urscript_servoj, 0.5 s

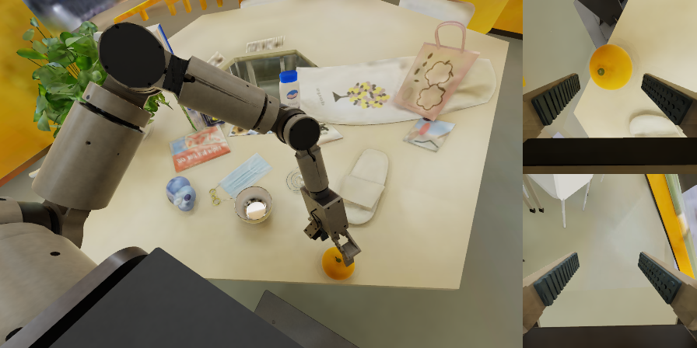R joints 99 50 54 118 31 0 -126, 465 -620 248, 62 -8 -78, 50 -73 47, 75. L joints -43 98 50 -80 13 -43 -6, 382 34 72, -20 -35 -92, 46 79 -40, 76. Base. Head 32 58. Camera 210 29 624, 42 40 -81, 50 -85 -17
servoj([1.7326, 0.8707, 0.9499, 2.0616, 0.5451, 0.0073, -2.1941]) # right
rq_move(1) # right
servoj([-0.7558, 1.7054, 0.8652, -1.3931, 0.2247, -0.7580, -0.1107]) # left
rq_move(0) # left
set_base([0.000, 0.000, 0.0000])
set_head([0.5525, 1.0204])

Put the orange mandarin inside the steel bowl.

servoj([-0.6900, 1.7480, 0.8802, -1.3948, 0.2468, -0.6825, -0.1295]) # left
set_base([0.000, 0.000, 0.0005])
